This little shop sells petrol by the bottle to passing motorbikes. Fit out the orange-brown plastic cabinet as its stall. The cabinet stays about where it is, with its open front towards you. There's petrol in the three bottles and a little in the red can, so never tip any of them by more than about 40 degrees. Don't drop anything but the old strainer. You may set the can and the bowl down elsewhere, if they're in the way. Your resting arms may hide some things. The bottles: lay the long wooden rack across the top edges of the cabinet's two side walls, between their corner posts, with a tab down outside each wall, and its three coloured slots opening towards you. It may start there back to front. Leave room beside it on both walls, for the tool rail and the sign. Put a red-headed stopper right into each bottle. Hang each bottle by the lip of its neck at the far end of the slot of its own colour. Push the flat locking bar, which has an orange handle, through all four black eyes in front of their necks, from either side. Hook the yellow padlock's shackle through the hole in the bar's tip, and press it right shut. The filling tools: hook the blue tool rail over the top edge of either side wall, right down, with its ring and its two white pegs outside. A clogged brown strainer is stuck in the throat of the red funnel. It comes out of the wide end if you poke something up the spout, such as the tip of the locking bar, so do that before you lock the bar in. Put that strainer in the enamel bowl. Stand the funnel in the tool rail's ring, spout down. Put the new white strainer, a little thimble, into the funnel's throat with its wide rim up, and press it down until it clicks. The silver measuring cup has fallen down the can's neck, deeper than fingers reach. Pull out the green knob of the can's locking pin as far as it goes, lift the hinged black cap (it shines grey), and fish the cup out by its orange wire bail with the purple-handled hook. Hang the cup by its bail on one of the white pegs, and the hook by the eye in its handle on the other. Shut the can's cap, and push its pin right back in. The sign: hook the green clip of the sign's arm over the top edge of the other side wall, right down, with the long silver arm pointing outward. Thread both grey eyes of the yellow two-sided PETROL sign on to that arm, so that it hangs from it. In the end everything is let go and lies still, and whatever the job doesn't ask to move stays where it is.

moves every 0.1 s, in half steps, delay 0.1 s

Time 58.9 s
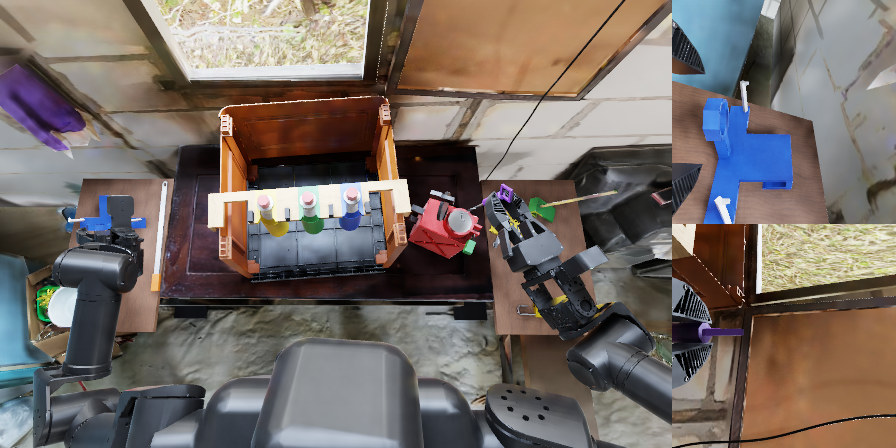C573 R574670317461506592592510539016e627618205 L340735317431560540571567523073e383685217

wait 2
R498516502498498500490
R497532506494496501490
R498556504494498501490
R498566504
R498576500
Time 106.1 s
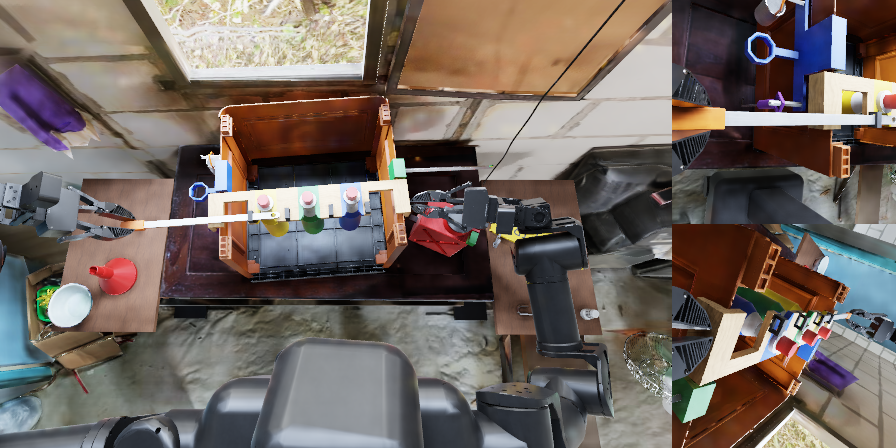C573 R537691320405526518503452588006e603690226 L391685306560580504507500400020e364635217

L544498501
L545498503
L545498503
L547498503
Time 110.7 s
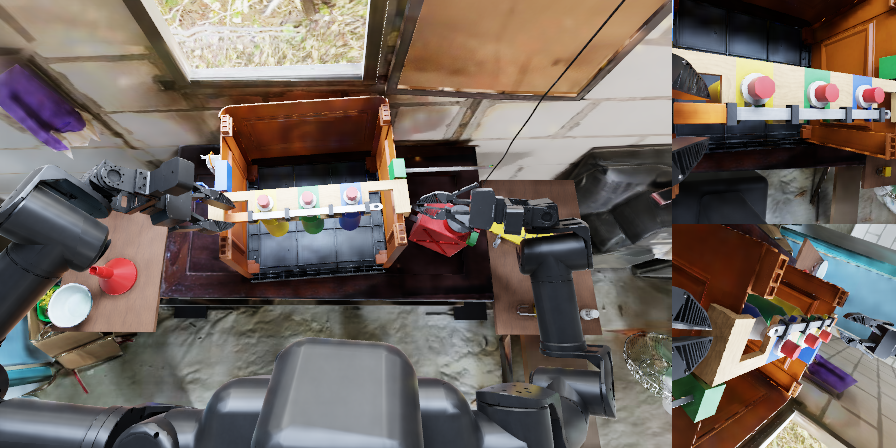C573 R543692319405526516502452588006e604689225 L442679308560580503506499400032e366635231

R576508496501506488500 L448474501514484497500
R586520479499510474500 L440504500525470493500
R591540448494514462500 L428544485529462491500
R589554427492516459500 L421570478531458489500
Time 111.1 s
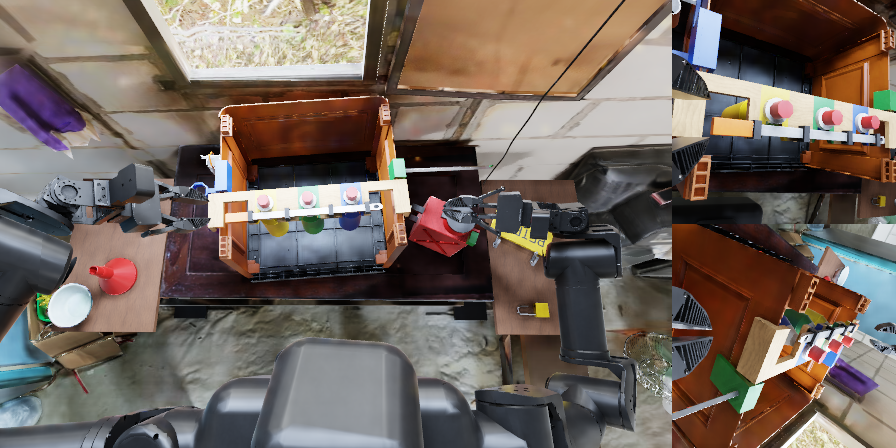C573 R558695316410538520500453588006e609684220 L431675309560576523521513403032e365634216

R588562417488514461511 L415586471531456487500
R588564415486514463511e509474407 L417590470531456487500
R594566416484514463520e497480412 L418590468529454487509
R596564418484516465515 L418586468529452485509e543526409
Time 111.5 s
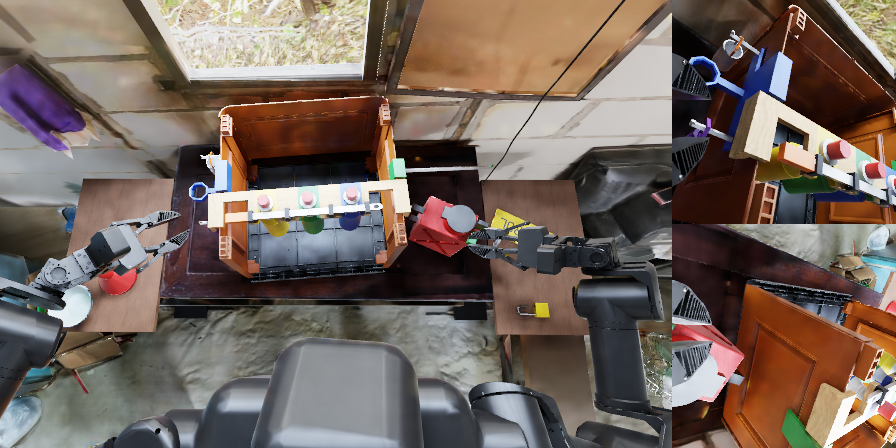C573 R575709299426563523496462592016e615677201 L413689306553560560551534421033e370635187

R602564419484516465521 L416584468529452485512e539540430
R604564419482516466515 L417580470528452483508
R609562425482514466522 L419580470528452483510
R611560428480514466516e502464458 L418580468526450483507
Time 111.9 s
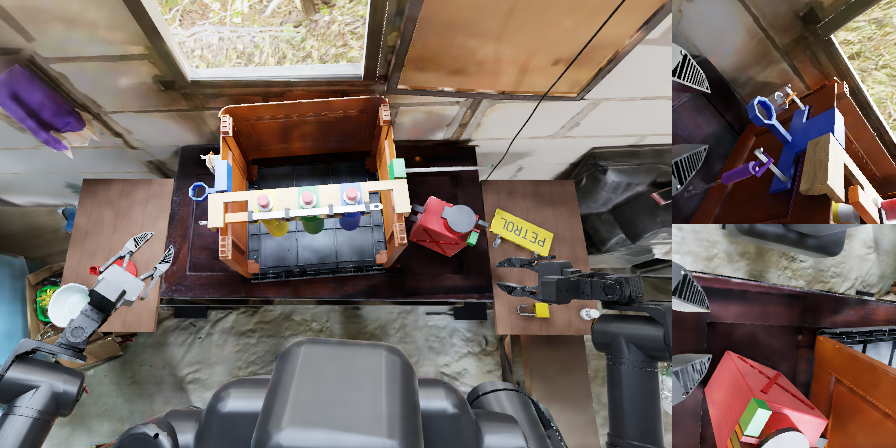C573 R595723283447582520498475597038e613673187 L396704302533538587577543453045e377642173

R616560432480514464523e507462467 L418578466526450481509
R620560433480514460516 L418578466528450481507
R619558446479510456510 L416580466526448481509
R618556456477508452500 L416580466526448479507
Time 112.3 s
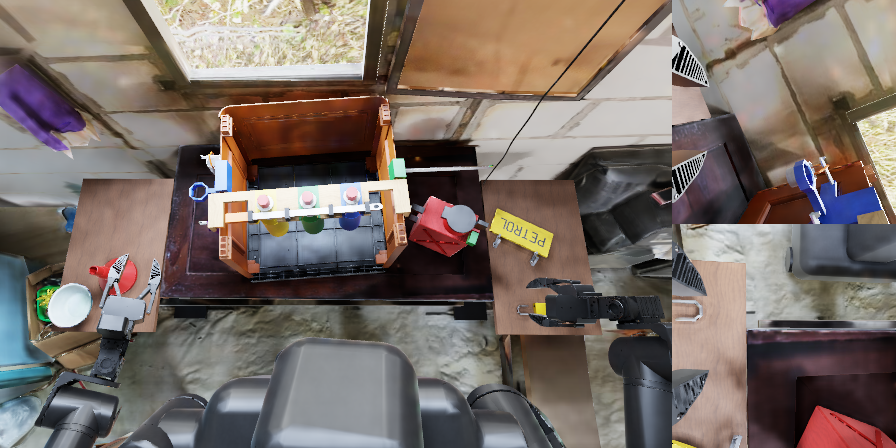C573 R619736269474596510501489599061e613667181 L378718295501516599592538493055e385659170

R580550480484502459500 L414578467526448477500e589630503
R540546496489498471500 L412580467524446475500e596626518
R512524503494498484500 L412580467523444471500
R503504506 L412580467521444472500
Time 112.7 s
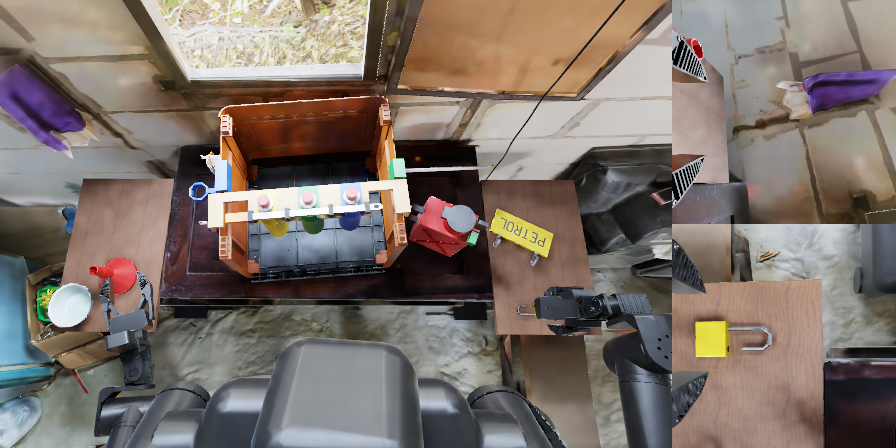C573 R633746264499600500501500600063e615665183 L360733287465501594592519534060e401683171

R505496506 L432564481516458476500
R505496506 L449544497510470479500
R505496506 L474520505505484489500
R504496504 L494508503
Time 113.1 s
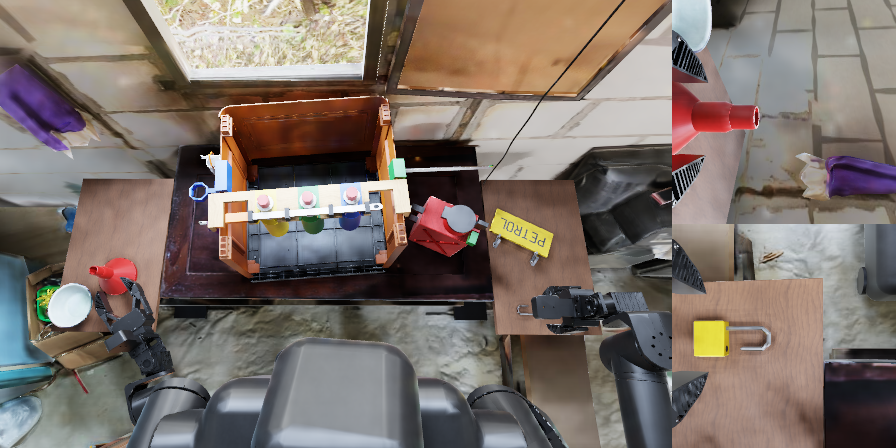C573 R632747264500600499501501600063e615665183 L347744284441499581580501559060e411695179

R504498504 L500504498
R504498504
R504496504
R506496503
R506496503
R506496503
R506496503 L490504517
R506496503 L475504535
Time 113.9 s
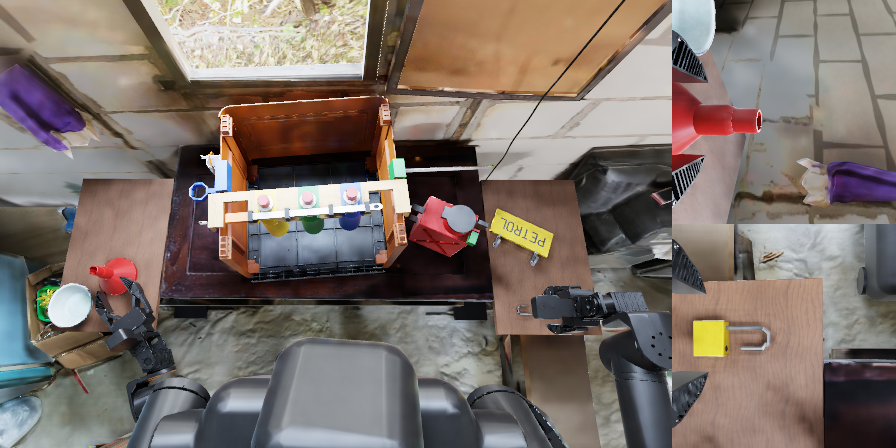C573 R633747264500600499501501600063e615665183 L346745284439500580580500561060e411696181

R504498504 L469500547
L467498548
L475498533
L484496522
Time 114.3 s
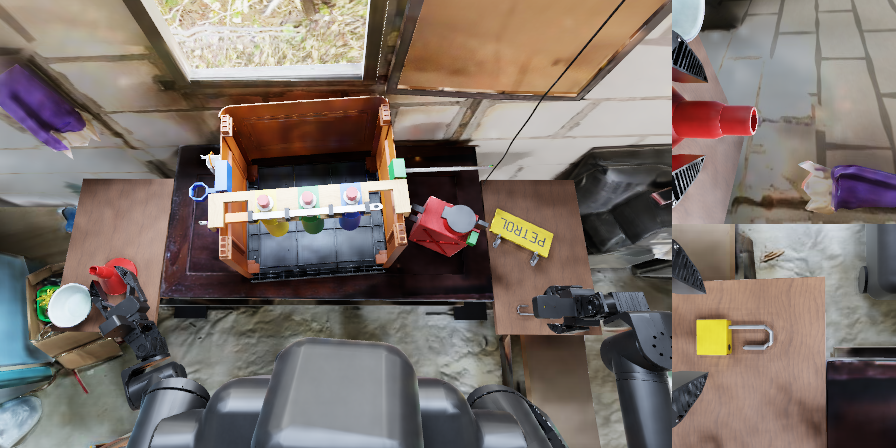C573 R633747264501600500501500600063e615665183 L341745292440500580580500560060e409698187

L491500509500500500460
L496498504500500500460
L498498502500500500460
L498502500500500498465
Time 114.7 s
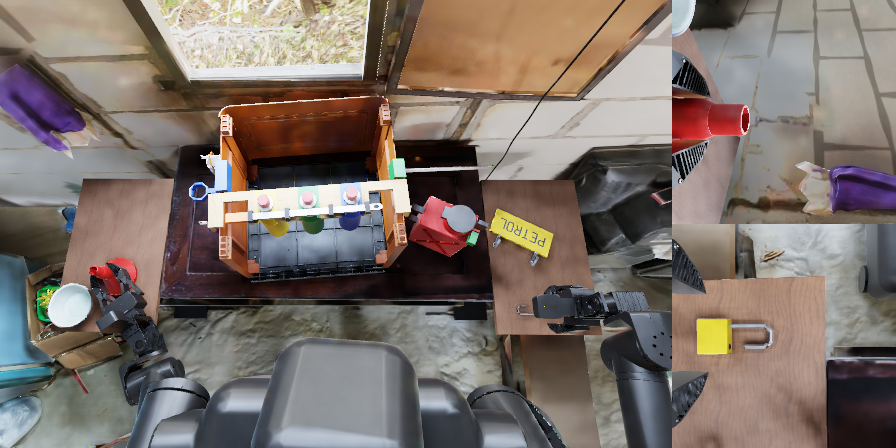C573 R633747265501600500501500600063e616665183 L339744294440499580580500560034e408699189

L500506500498500498469
L500506500498500498469
L500506498498500500469
L500506498
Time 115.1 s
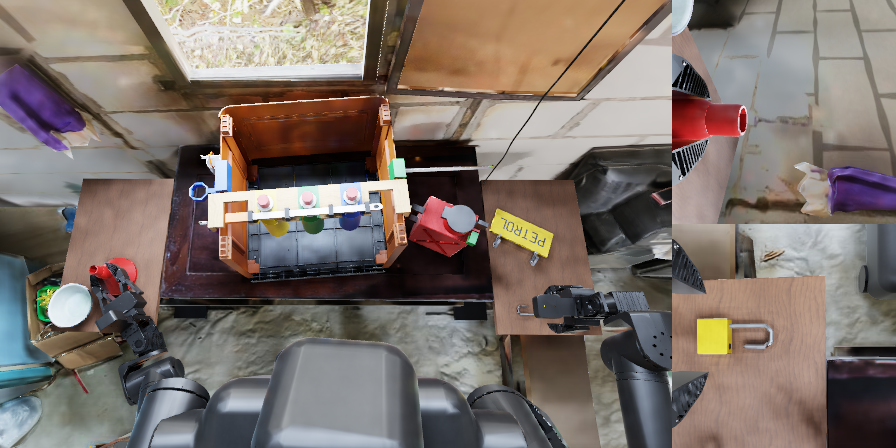C573 R633746265501600500501500600063e616665183 L339744294439499580580500561032e408698189

L500486498
L500466498
L498450500500502500471
L498444502502502500471
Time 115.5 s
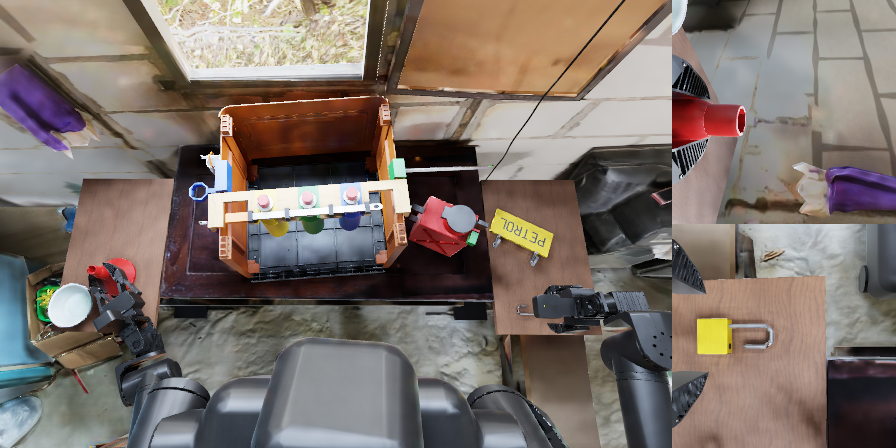C573 R633746265501600500501500600063e616665183 L339740294439500580580500561030e406696185

L498446500502500500471
L500446500
L511444513498504518490
L523440524496510539490
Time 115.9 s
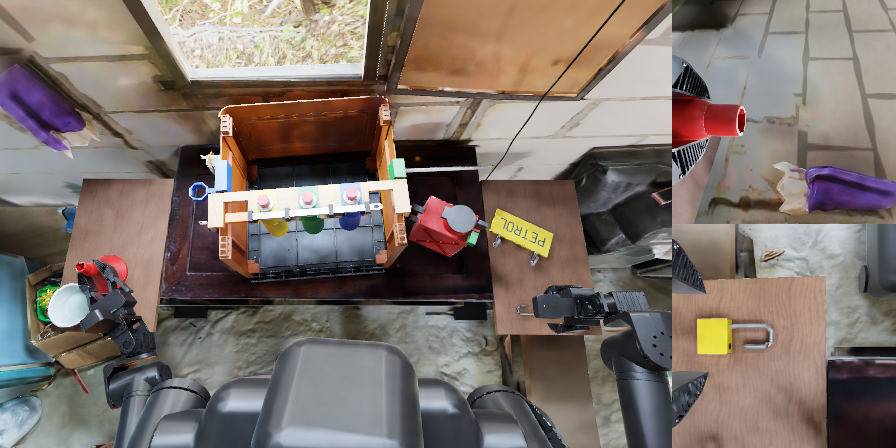C573 R633746265501600500501500600063e616665183 L340730294440499580580502560030e403691180

L538442536495512551490e499508514
L547442543496510559490e502514522
L553442545500508560490
L555440545500508562490
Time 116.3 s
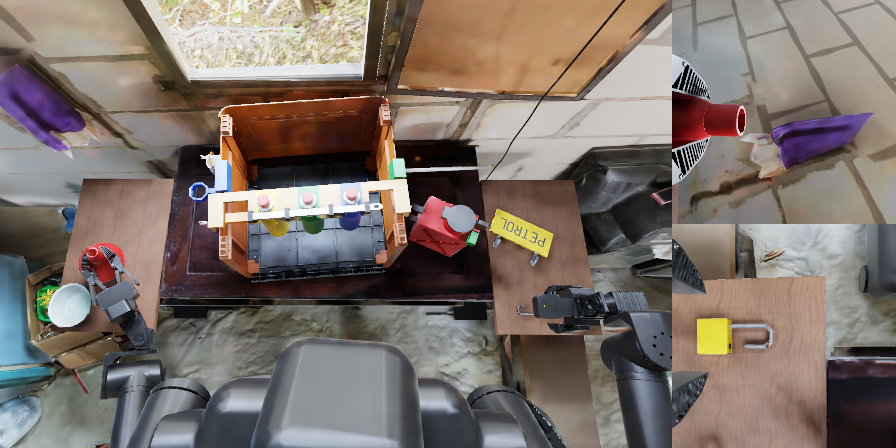C573 R633746265501600500501500600063e616665183 L349719302451480585577535553030e402692183

L559442542502508562490
L558440540506506562490
L558442536508506563490
L560440536511506565490
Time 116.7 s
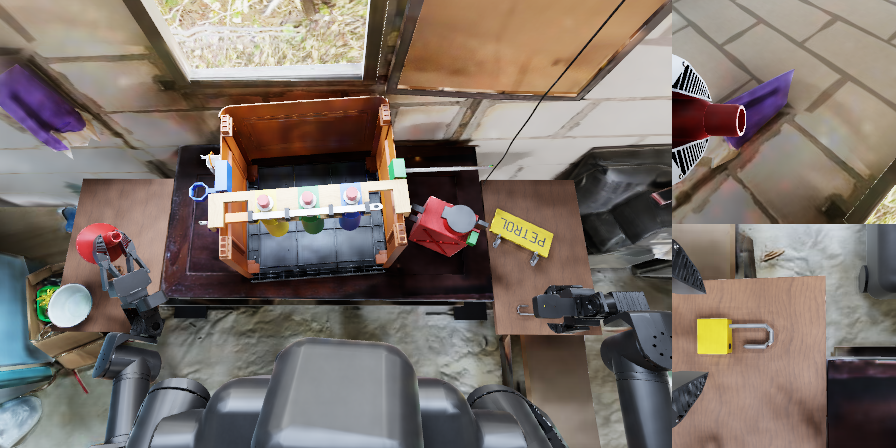C573 R633746265501600500501500600063e616665183 L363708310470460586556566550030e399693188

L560442534511506567490
L562442532513506569490
L563444530517506569490e481498532
L563448530517508569490e479496534
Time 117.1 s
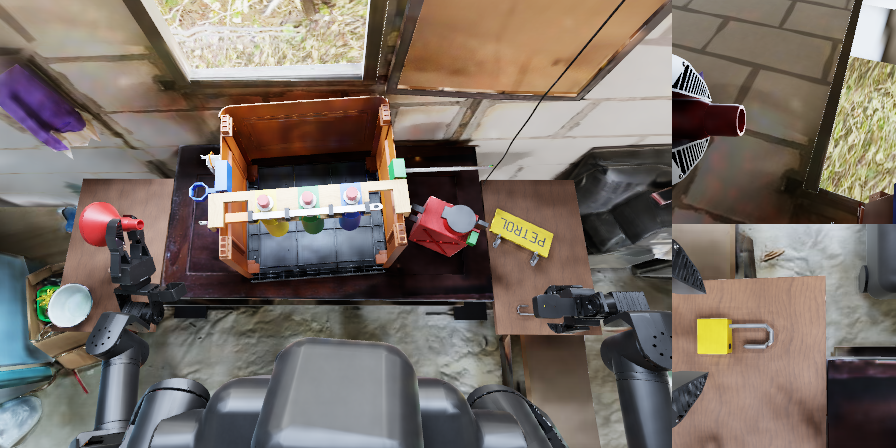C573 R633746265501600500501500600063e616665183 L377698316499445583520582554030e395692194

L559452530519508570490
L559454530521508570490
L564464532519508570490
L565468530519508570490
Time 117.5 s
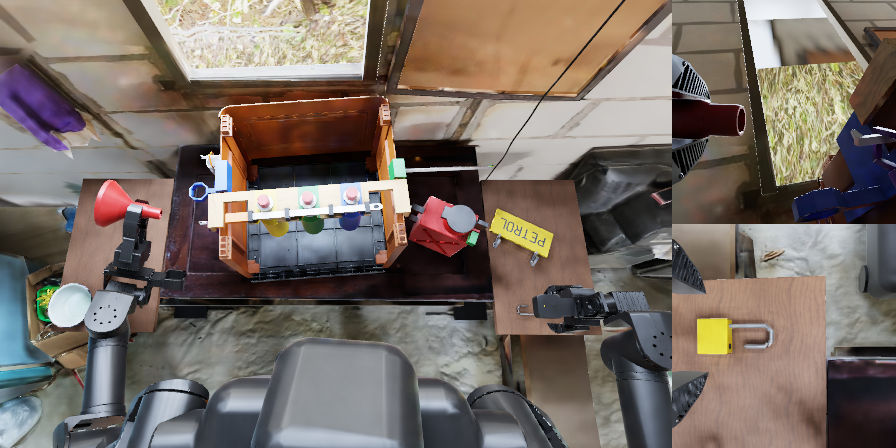C573 R633746265501600500501500600063e616665183 L390690322534443575482575564030e390690201

L564470532521508572490
L564476532521510572490
L564482534521510570490
L564488534521510570490
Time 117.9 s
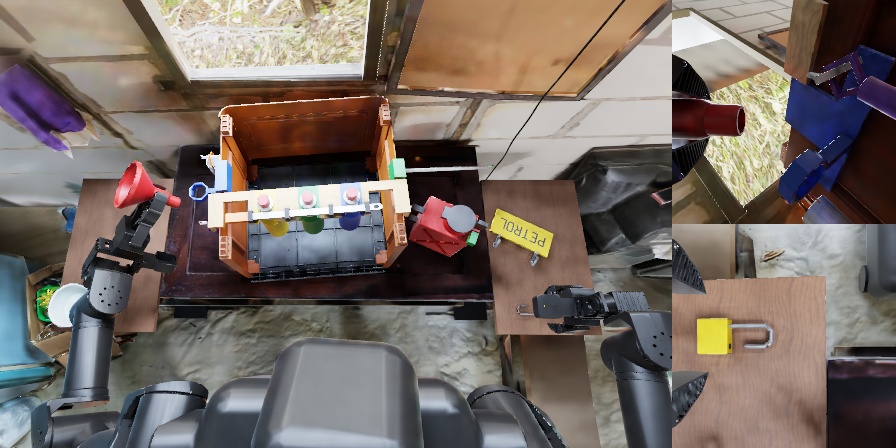C573 R633746265501600500501500600063e616665183 L403687328565461565453547575030e383685208

L562496536519510572490
L560500536519508572490e462450540
L543502528516508555490
L530504515510508541490
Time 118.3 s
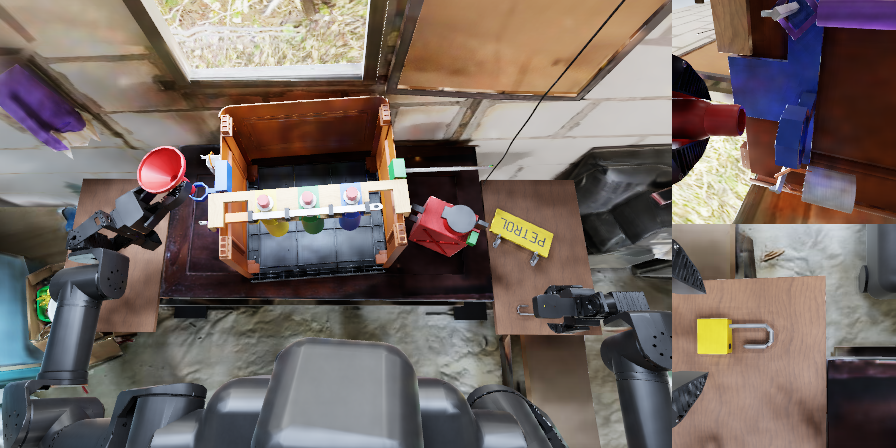C573 R633746265501600500501500600063e616665183 L415688335581491558443510582030e377677215

L513502509506502521490
L506492503505500506490
L502496500
hold
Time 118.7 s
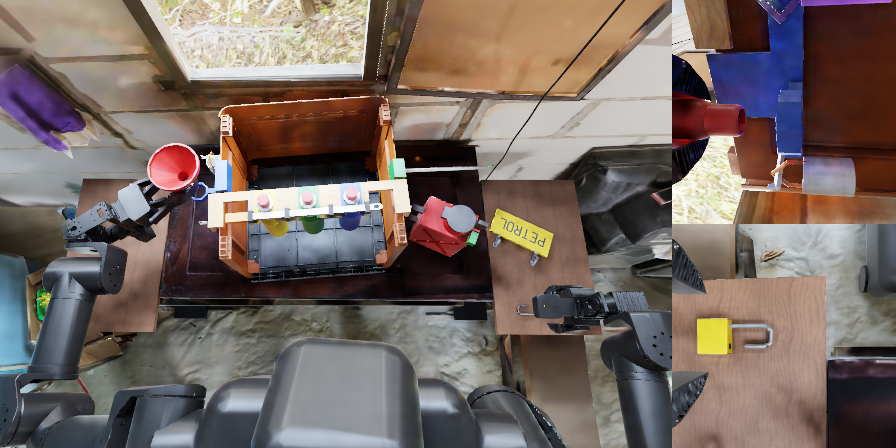C573 R633746265501600500501500600063e616665183 L417689336583500556444500583030e375674218

L500496500
L500494502
L500494502
L500494502
L500496502
L500496502
hold
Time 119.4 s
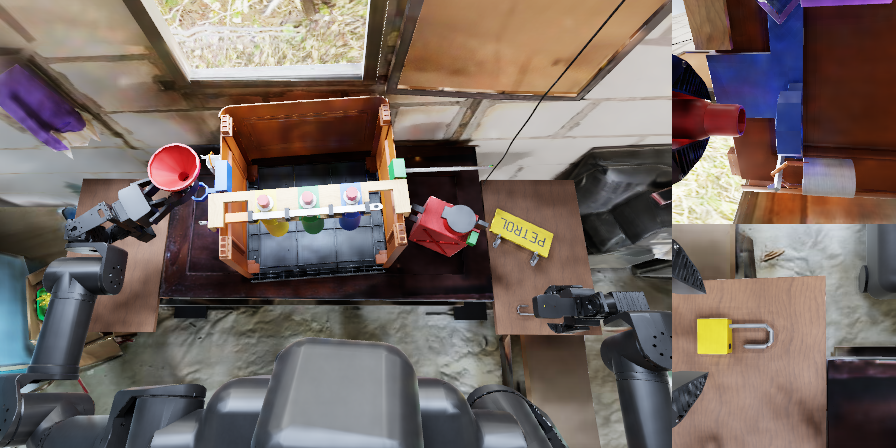C573 R633746265501600500501500600063e616665183 L417689336583500556444500583030e375674218

hold
L498510500
L494526503
L494534503
L494532503
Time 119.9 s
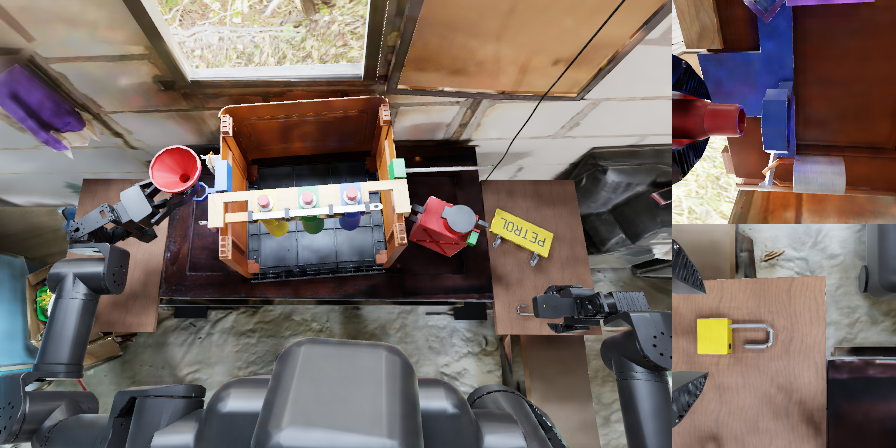C573 R633746265501600500501500600063e616665183 L417692336583500556444499583030e376676218

L498530502
L500530502
L500528500
L498528500
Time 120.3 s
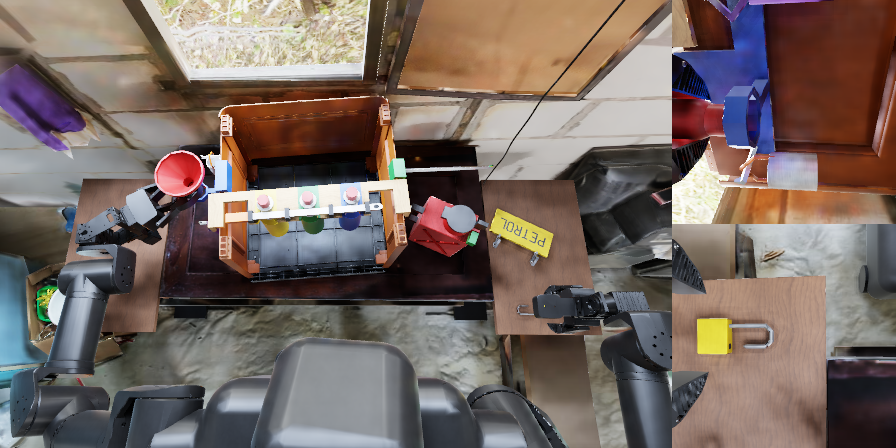C573 R633746265501600500501500600063e616665183 L417698337583500556444499583030e378679220

L498528500
L500528500
L500516500
L500504502
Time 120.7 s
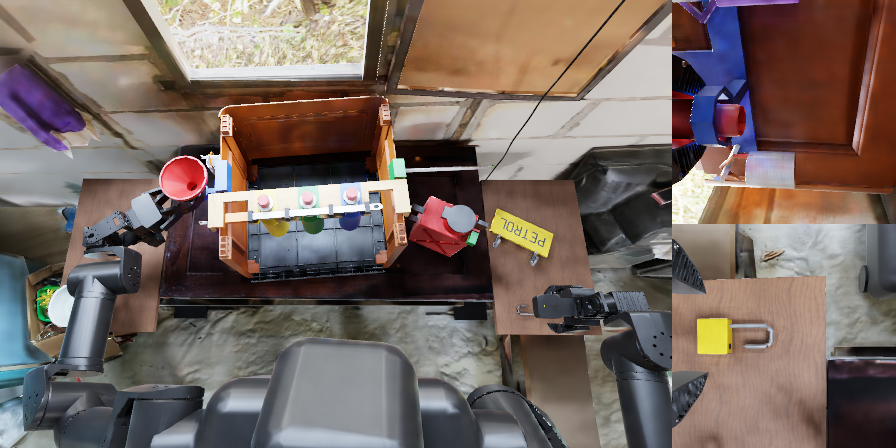C573 R633746265501600500501500600063e616665183 L416704337583500556444499583030e381682221

hold
hold
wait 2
R498524502 L502500500500500500516
R498548504500498502500 L502500502500500500516
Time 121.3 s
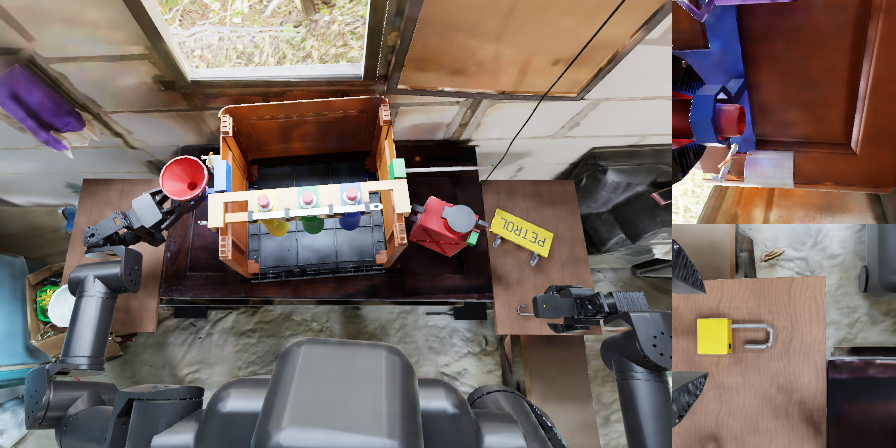C573 R633747265501600500501500600063e616665184 L416704337583500556444499583030e381682221

R496560500 L504500502500500500529
R500560498 L506500503500500500522
R498544498 L509500505500500500528
R498526496 L511498507500500500520
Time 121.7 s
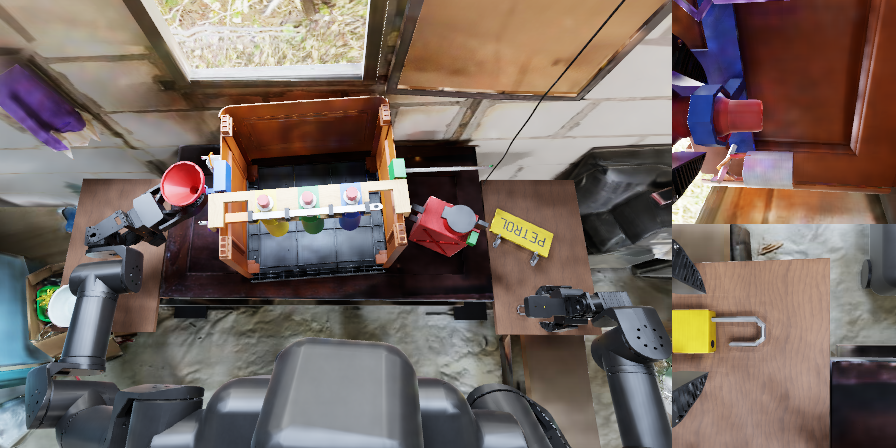C573 R633758266500600500500500600063e616667187 L417704337583500556444499583059e381682221

R498510498500500500460 L511498507500500500526
R500504498500500500460 L511498507500502500518
R500502498500500500460 L487498491500500500511
R500502498500500500463 L463500476
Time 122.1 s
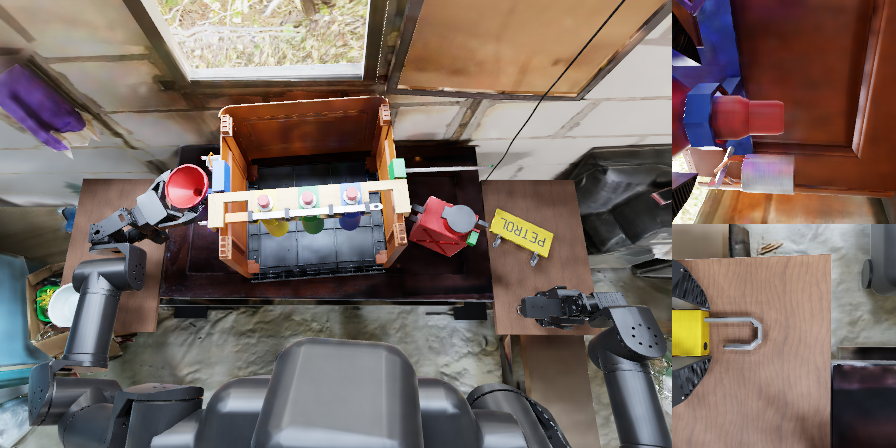C573 R633760266500600500500500600038e616667188 L419704338583500556444499583086e381683222

R498502498500500500463 L450502467
R498502498500500500463 L448502467
R498486498 L447500469
R498468498 L449502469
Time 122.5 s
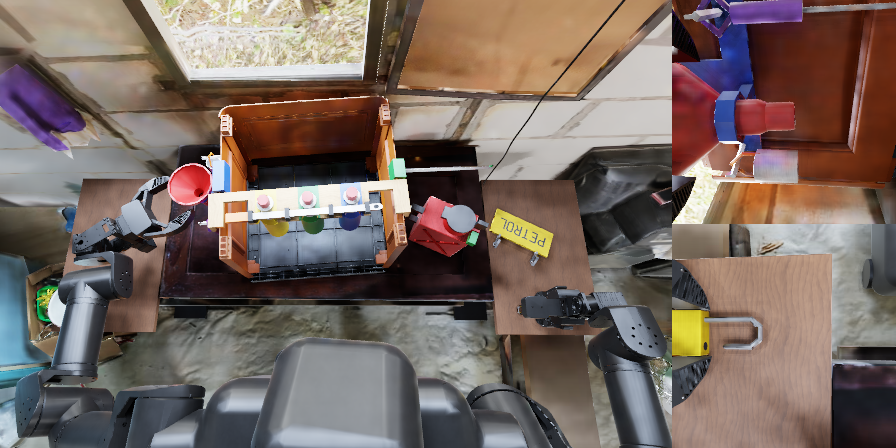C573 R633759266500600500500500600038e616667187 L410704332583500556444499583088e379680218

R500456500 L467496455485502487500
R500456500 L484492441471502475500
R476448500505496514490 L506484417463508468500
R454438503511490527490 L518480398460512464500
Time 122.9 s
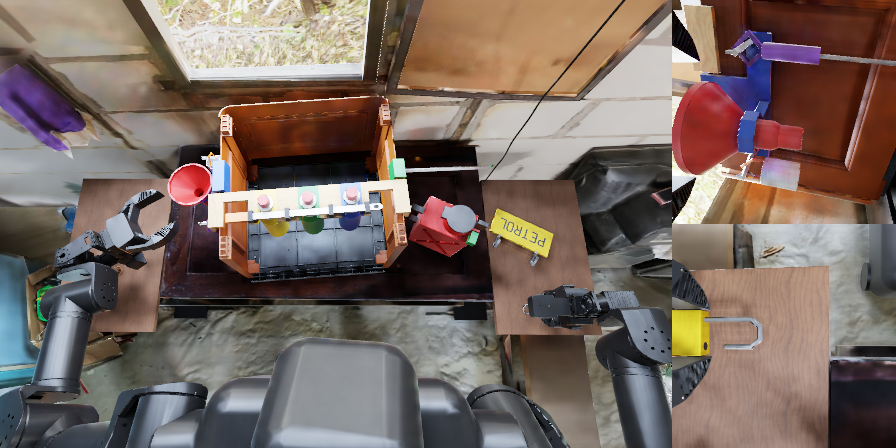C573 R632751266498600501500499600038e616666185 L404702322583496555446517583088e376675211

R430426505515492533490 L531474388458516460500
R410418507516494537490 L539472385456520458500e482432438
R394418509516496539490 L549468388455524456487e487440449
R395420511514500537490 L557468394455526456487
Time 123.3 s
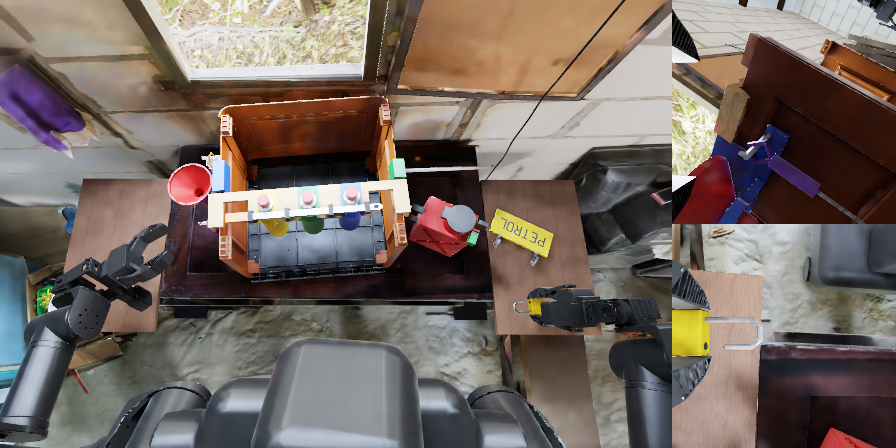C573 R616736267473596510496488599038e613666180 L410695300587485547468555577087e372664198

R389424511512502537490 L567466405457528452480
R387426514512502537490 L574466414459530450486
R385426514512504539490e481502474 L583474431459532450484
R383424514512506539490e479500474 L591480442459534450489
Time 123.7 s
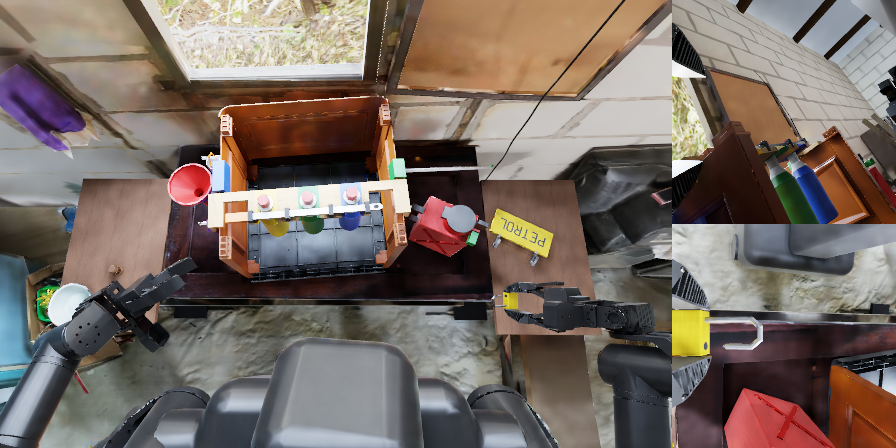C573 R593720270448583519503479598038e608669175 L424688282587467537506581559067e371658194

R384426510510508537490 L594488458461532452486
R382424510510510537490 L595494470463530454490
R379424512510510539490 L599498482463530454487
R377422515510508539490 L604500491461530454491e539600526
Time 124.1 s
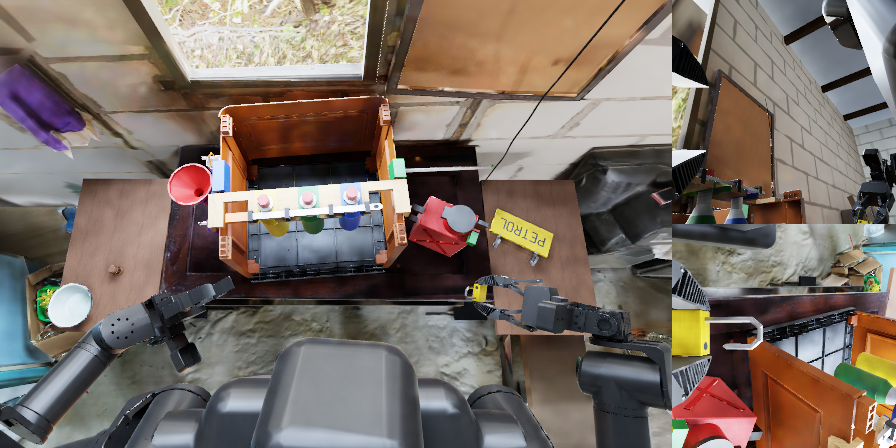C573 R570705273429564529516475595038e602671170 L443686275579447531545584529052e370662202

R377424517510510539490 L611504505461530454492e567632511
R377426517510510539490 L612504513461528450500
R377430521510510541490 L615508520461526450500
R378434525512510541490e450546503 L617512524459526452500
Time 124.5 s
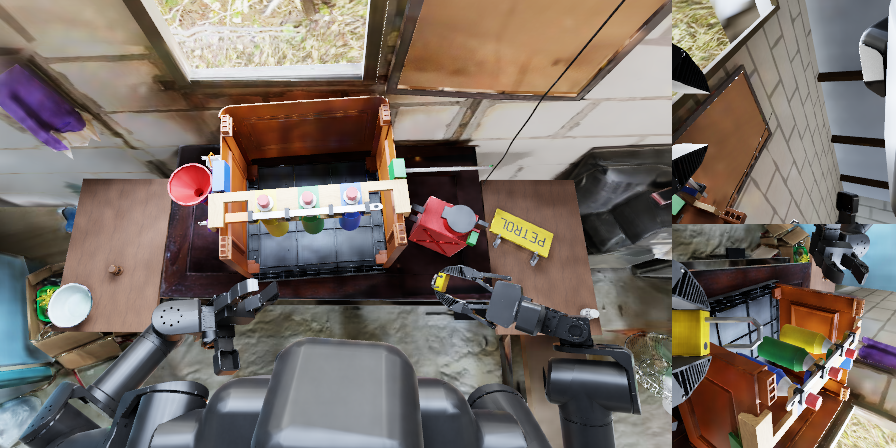C573 R546690278418540540532475591038e595677168 L465687276564432534574567494043e383684207

R378442531514510539490e451550513 L617514528455526456500
R379448536514510539490 L618514530456526458500
R382460546514506537490 L614512533454524459500
R385468552516504535490 L612510535454524460500e609550521
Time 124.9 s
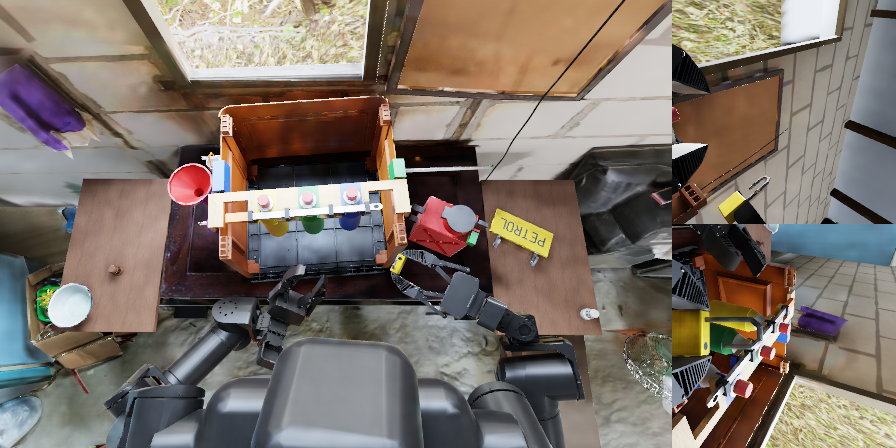C573 R523679286415513550546476585038e586687171 L488689282548427548587532463043e404702213

R410478547513502525490 L583506526463520472500
R431486537508500515490 L552500519472514481500
R464492522505500506490e501518532 L523500510487508491500
R486496505e509502513 L510498499
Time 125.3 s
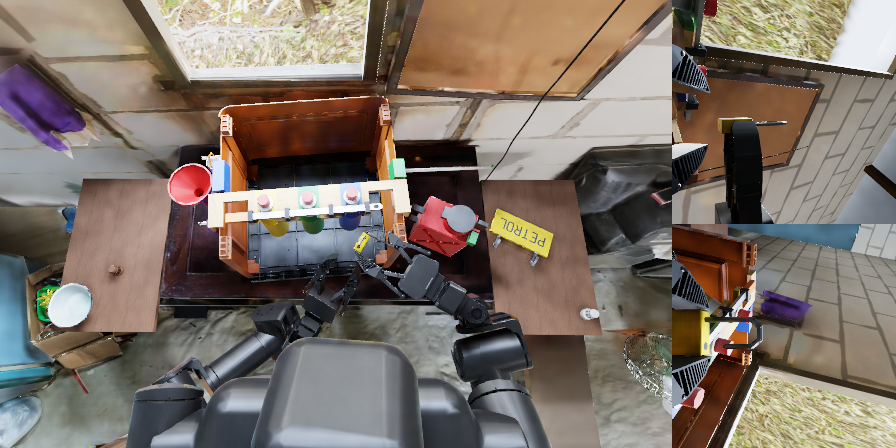C573 R507676295415497553552477582038e580697180 L503690288541431560585505448043e418708216

hold
hold
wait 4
L505488512498500498500
L512476523
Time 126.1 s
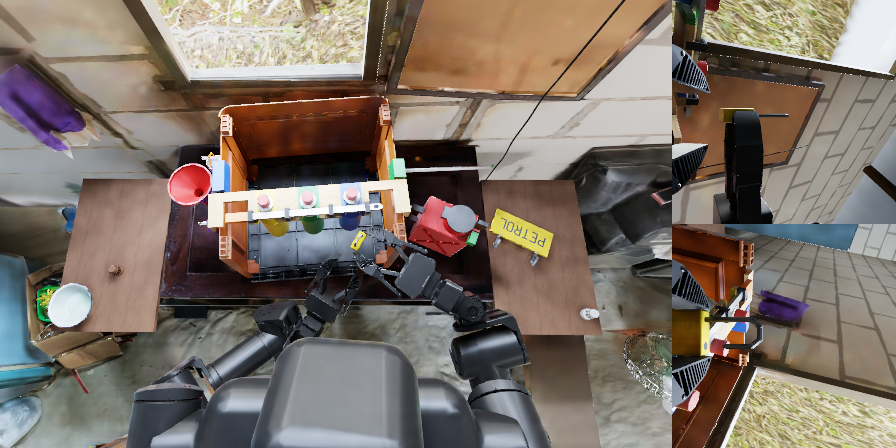C573 R506676295415497552552477582038e581697182 L503690288541432560585504447043e419708217

L517468526500498498500
L517468526
L517468526
L517468528
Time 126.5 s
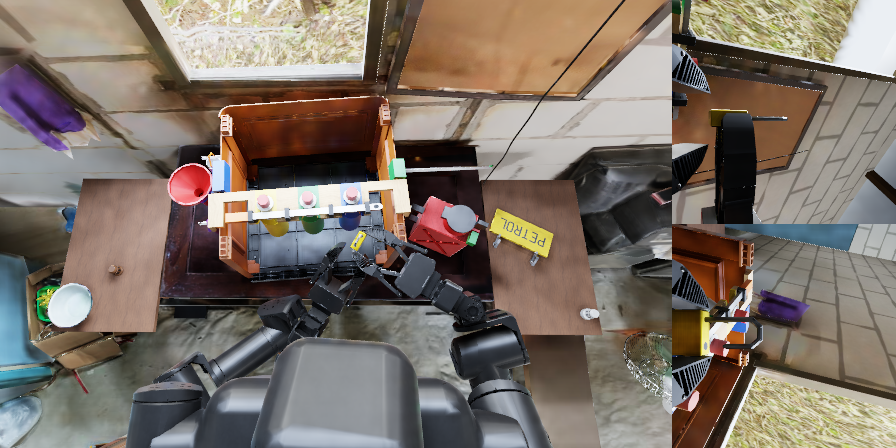C573 R506676295415497552552477582038e581697182 L506684293540432561585503448043e420708219

L514474521
L509482513
L505492506500500498460
L502496502500500498460
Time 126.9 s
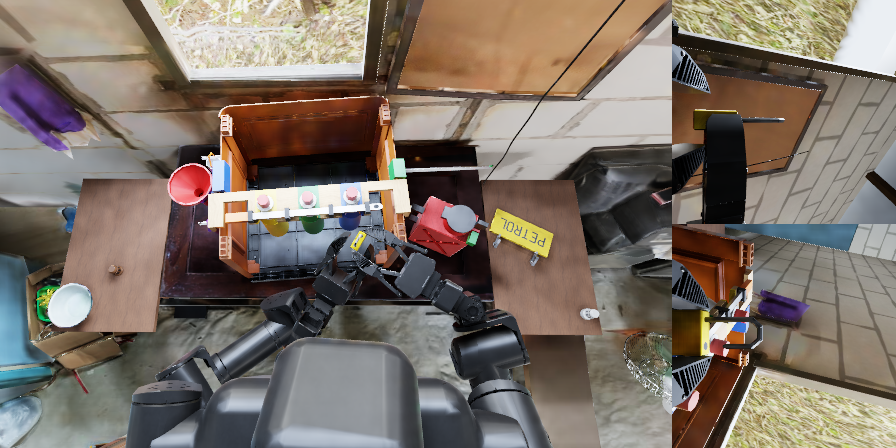C573 R506676295415497552552477582038e581697182 L509680297540431561585503448038e421708221

L500500500500500500467
L500502502500500500486
L500502502500500500486
L500502502500500500485
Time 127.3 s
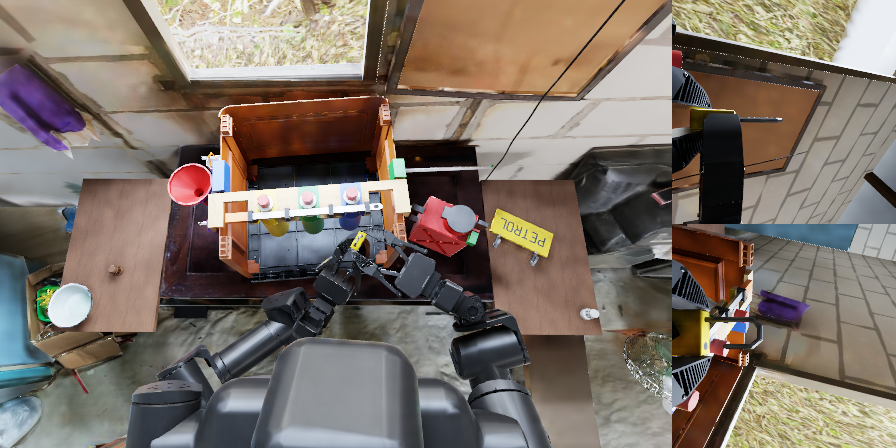C573 R506676295415497552552477582038e581697182 L509680297539431561585503448016e421708221

hold
hold
R500500500500500500514
R500500500500500500513
R500500500500500500511
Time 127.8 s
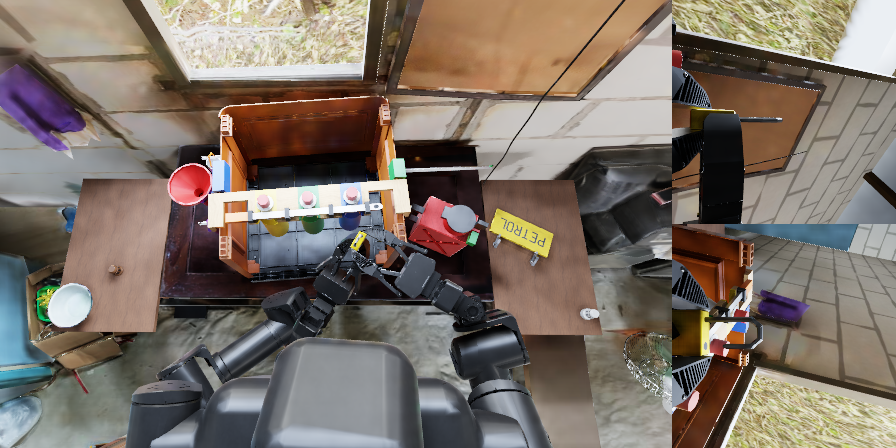C573 R506676295415497552552477582041e581697182 L509680297540431561585503447016e421708221

R500500500500500500505
R517502488e519484486
R534502478e523472470
R544508477 L519526512496484500490
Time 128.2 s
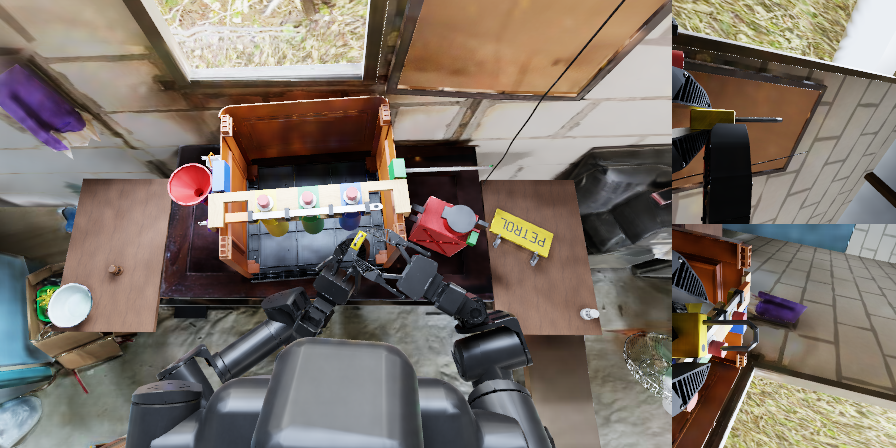C573 R508675293415496552551477583049e583695180 L509680297540431561585503448016e423709221

R544506475 L537554526492470499490
R546506475 L541570528484456502490
R546506477 L531572531481444506490e588506477
R542504496491498495500 L521546528490458505490e560500512
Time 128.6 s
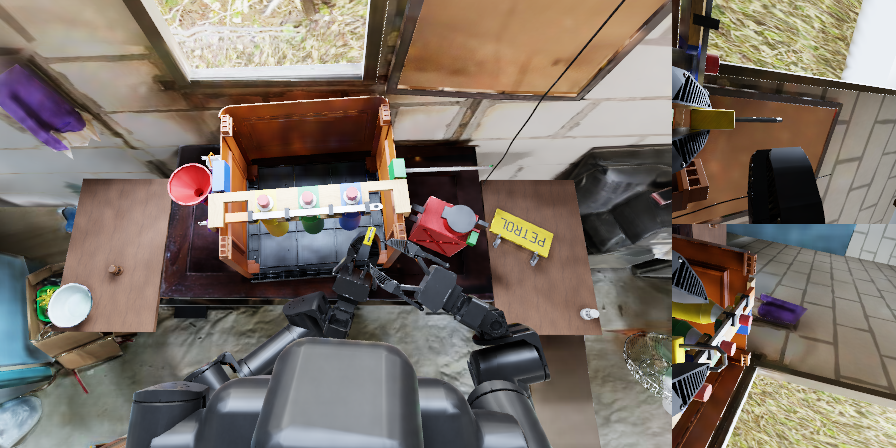C573 R516675288414496552551476583049e586690174 L515690302522436574596500471016e436711219

R537502512483494492500 L519518528505478506490
R532484539481490490494 L509504527509488505490
R530474559479488492494 L506504519504492504490
R530466573479490494491 L501502510e493496533
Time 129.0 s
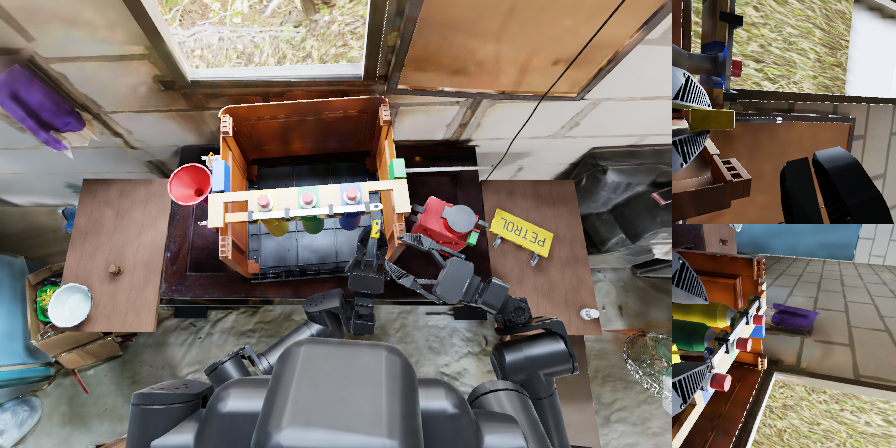C573 R523675292411506546545487588047e593689181 L518694307512436576599503487016e444710223

R532466579479496494494 Le483496532
R521472564483502492500 L506496495
R509482547487504491500 L504498496
R502490522496502496500
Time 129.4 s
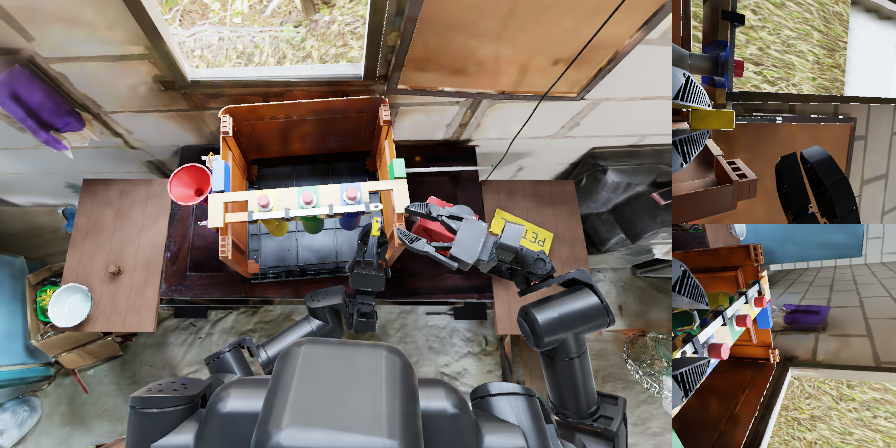C573 R527670305411516542542499591040e604689202 L518695308511436576599504489016e443710227

R503496508
hold
R502504502
hold
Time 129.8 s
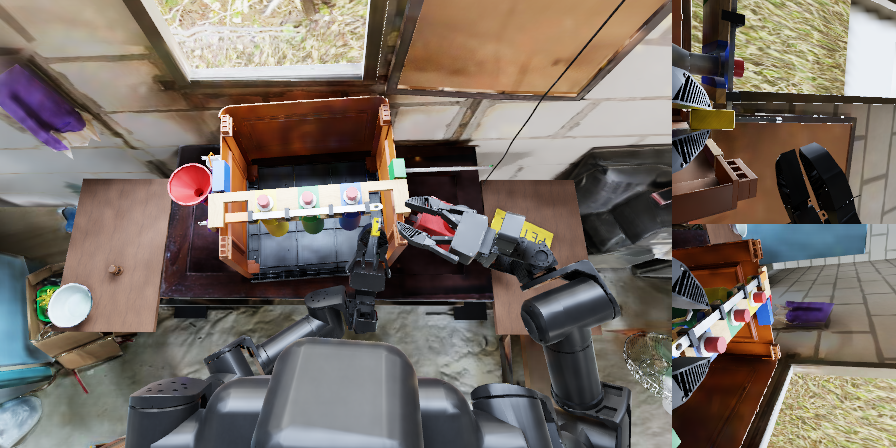C573 R527669306411517542543499590040e605689206 L518695308511436576599504489016e443710227

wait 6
L499498510
L500498520500500498490
L500500524
L498500524
